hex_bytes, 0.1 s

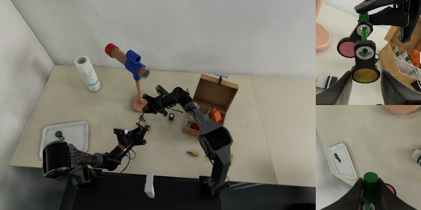R -56 832 430, -72 69 3, 66 70 -26, 15. L -78 866 331, 56 30 77, 77 -54 -35, 35. Camera 1021, 1 88 48, 100 -1 0

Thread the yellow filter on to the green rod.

800800800800800800FFF800800800800800800FFF
